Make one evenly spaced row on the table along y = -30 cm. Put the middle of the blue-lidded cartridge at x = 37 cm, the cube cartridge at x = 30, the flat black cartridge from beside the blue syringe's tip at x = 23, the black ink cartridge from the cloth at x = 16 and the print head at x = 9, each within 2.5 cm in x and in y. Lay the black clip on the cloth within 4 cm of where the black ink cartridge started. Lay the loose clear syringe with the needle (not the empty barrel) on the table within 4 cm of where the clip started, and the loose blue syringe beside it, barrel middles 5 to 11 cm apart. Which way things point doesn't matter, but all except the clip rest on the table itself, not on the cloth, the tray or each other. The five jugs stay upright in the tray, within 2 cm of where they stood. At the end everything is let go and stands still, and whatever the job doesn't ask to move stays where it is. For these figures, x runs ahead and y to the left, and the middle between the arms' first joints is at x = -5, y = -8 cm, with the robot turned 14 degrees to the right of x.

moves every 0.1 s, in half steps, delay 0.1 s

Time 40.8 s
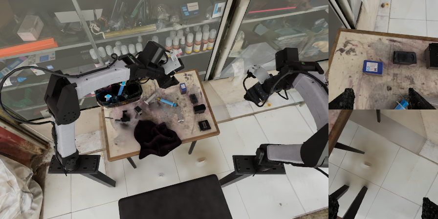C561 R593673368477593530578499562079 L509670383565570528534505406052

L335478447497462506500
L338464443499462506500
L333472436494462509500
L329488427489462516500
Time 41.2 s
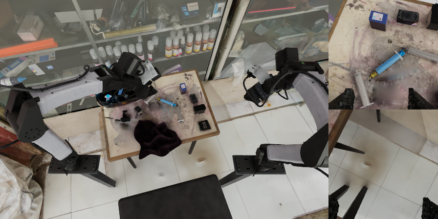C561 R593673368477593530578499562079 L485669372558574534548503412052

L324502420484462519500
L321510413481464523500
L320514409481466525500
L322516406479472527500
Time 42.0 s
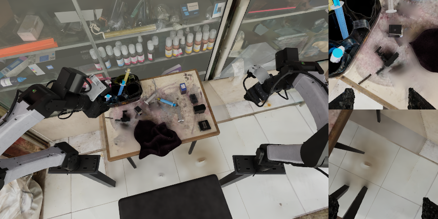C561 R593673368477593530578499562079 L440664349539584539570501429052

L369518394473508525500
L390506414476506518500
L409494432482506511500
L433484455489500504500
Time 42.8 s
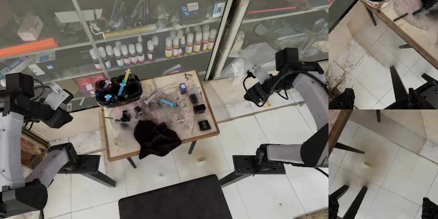C561 R593673368477593530578499562079 L405663337519592534583503444052

L506498481496506497500
L505496483
L505496483
L505496485
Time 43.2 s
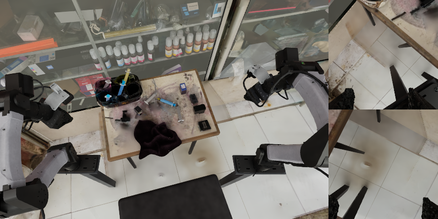C561 R593673368477593530578499562079 L405663336521592533581503441052

L504498491
L501500494
hold
hold
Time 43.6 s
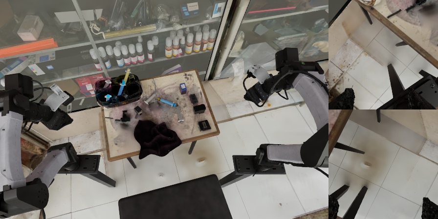C561 R593673368477593530578499562079 L406663335522593531580501440052

hold
hold
R477498506502510502473
R453498510506520503473
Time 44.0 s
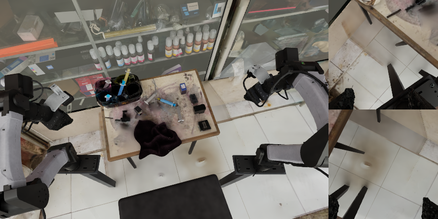C561 R593673368477593530578499562079 L406663334522593531580501440052

R407502509507522503486
R373504513513522507500
R351502515517518509500
R344500517520518512500
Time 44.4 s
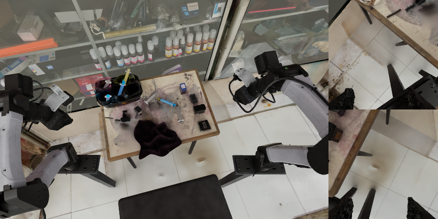C561 R576675364476593529578501562052 L406663334522593531580501440052

R340498519522516514500
R335504520520514514500
R332508517518512514500
R328500518521510516500
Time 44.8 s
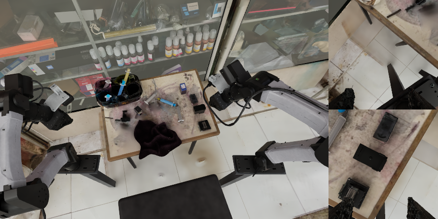C561 R550678360472591530576501565052 L406663334522593531580501440052

R319486521525508519500
R315478522524506523500
R313480520523506521500
R316486514521506520500
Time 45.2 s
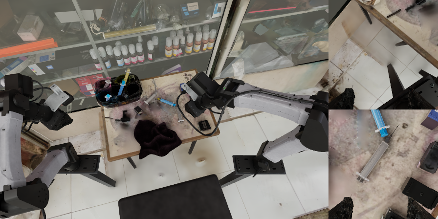C561 R525681356469590532572500569052 L406663334522593531580501440052

R317492508519506518500
R320494505517504515500
R322496503516504513500
R327498502514504513500
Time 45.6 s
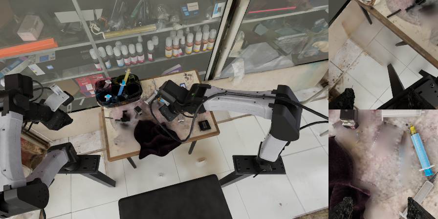C561 R498683353465587535570500572052 L406663334522593531580501440052

R349502500512504512500
R372512498511504508500
R414520502509506506500
R440526505507506503500
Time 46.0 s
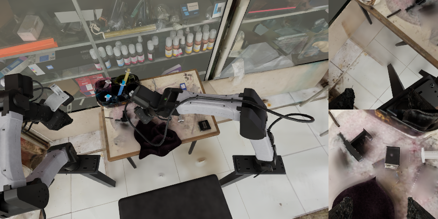C561 R473683352458583537568502573052 L406663334522593531580501440052

R468522506506506501500
R476512510506506501500
R480506508506506503500
R482504509506506503500
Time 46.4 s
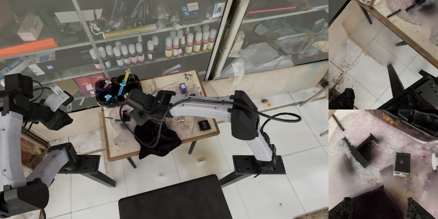C561 R470685351458583537568501573052 L406663334522593531580501440052

R484508507506506501500
R484508507506504501500
R487506506506504501500
R489504504
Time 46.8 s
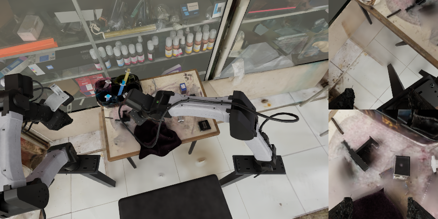C561 R469686352459583539569500572052 L406663334522593531580501440052

R491498504
R493494505
R495494503
R496496501
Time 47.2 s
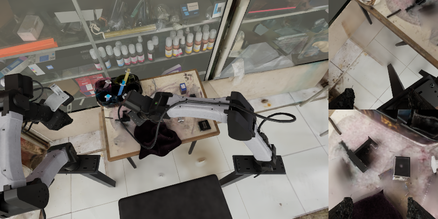C561 R469687352460582540570499572052 L406663334522593531580501440052

R494496501
R496496501
R496496501
hold
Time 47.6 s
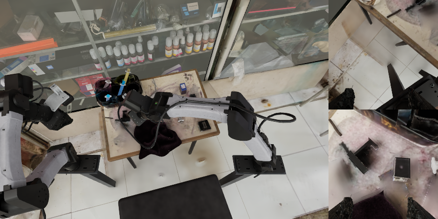C561 R468686352459582540570499572052 L406663334522593531580501440052

hold
hold
hold
R511500518501500504500
R522502537502502511500
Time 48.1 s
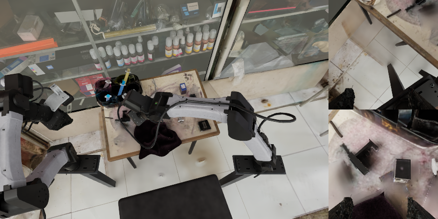C561 R468686352459581541570500572052 L406663334522593531580501440052

R532526549501506506500
R539534554500508502500
R512526555501508506500
R491536547501506506500
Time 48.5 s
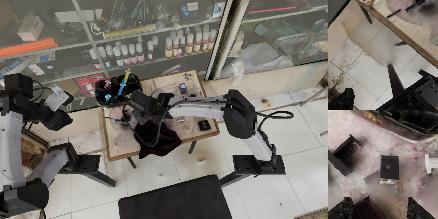C561 R471693358461581543573499568052 L406663334522593531580501440052

R484550534498502502500
R483568527497498495500
R487560526497498495500
R489540528
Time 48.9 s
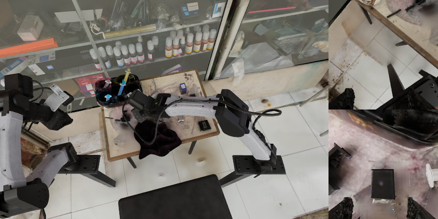C561 R469699362461581544574500567052 L406663334522593531580501440052

R489524524
R492516521
R495514513
R498510510
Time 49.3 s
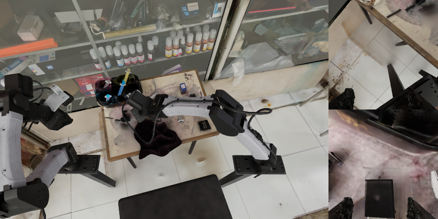C561 R468705365461581544575500566052 L406663334522593531580501440052

R499508508
R500506508
R500508508
R502510509
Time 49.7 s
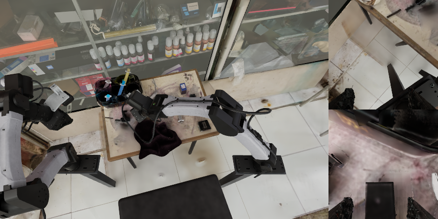C561 R467705365461581545575500566052 L406663334522593531580501440052

R501510506
R502506502
hold
R497500495
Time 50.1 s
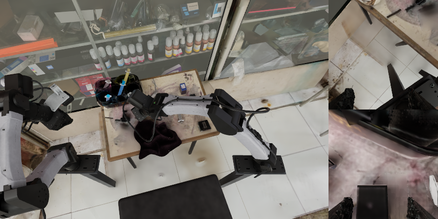C561 R468706367461581543574500567052 L406663334522593531580501440052

hold
hold
hold
R498498500500500500466
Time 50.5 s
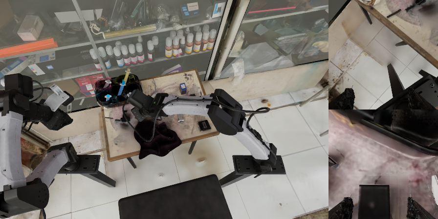C561 R468706366461581543574500567052 L406663334522593531580501440052

R500498500500500500466
R500500498500500500482
R502502498498500498494
R502502498498500498494
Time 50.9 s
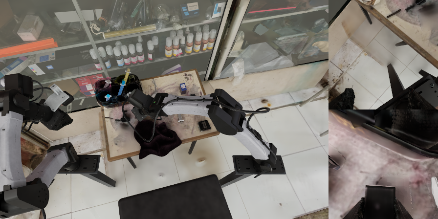C561 R467706366460581543574501568025 L406663334522593531580501440052

R502502498498500498494
R514474490498498491504
R525448484494496487500
R521388484496484491500
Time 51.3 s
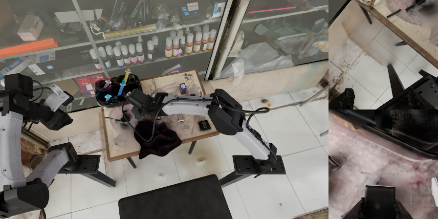C561 R467705366461582542574500568025 L406663334522593531580501441052

R515336483499472496500
R523300496504458509500
R534274513510450520500
R583322534513438519500
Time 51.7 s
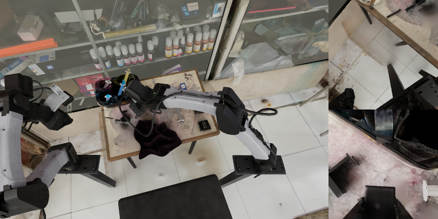C561 R467689365456583536564500577025 L406663334522593531580501441052

R617388547514428511500
R652482545507420495500
R657534540504414489500
R657540530500410492500
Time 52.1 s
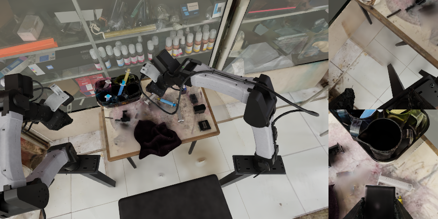C561 R487675377446580525540499592025 L406663334522593531580501441052

R660524516497408495500
R657492517498414502500
R657482517497418506500
R633492529500432508500
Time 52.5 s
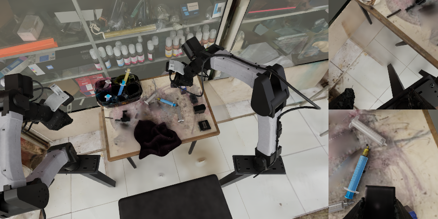C561 R514682390445584506507498600025 L406663334522593531580501441052

R613518540502442509500
R576572520497454506500
R545604509493462503500
R515606486489474504500
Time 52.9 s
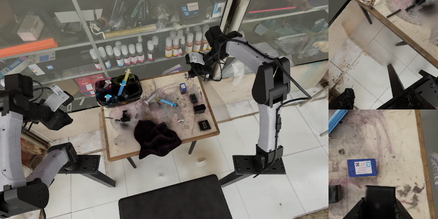C561 R533686404444583500486490598025 L406663334522593531580501441052

R498594477489482504500
R495568473489490506500
R495554473489496506500
R498542469487498506500
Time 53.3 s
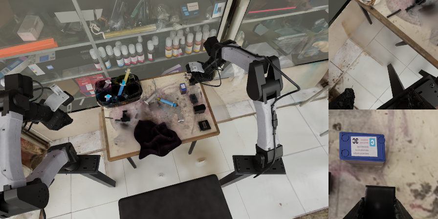C561 R535700404445583493478493597025 L406663334522593531580501441052

R500536465485498503500
R498524467485498503500
R498516469485498503500
R498512469485498503500
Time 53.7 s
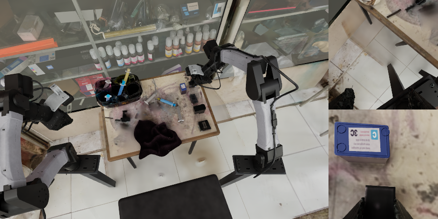C561 R535704403445583493478494597025 L406663334522593531580501441052

R498512469485498503500
R498510469485498505500
R498508469487498506500
R499508473487498504500
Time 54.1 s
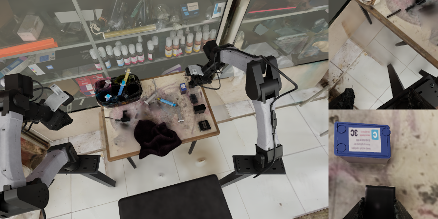C561 R534705403445583492477495597025 L406663334522593531580501441052

R500506480491500502500
R500500488
R502500490
R503498494
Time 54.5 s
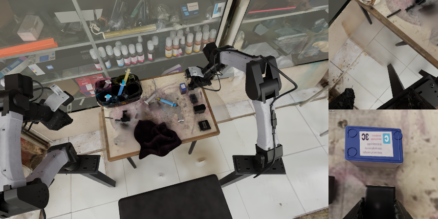C561 R534706400443581489477497597025 L406663334522593531580501441052

R503500494
R505500497
R505500497
R505500497
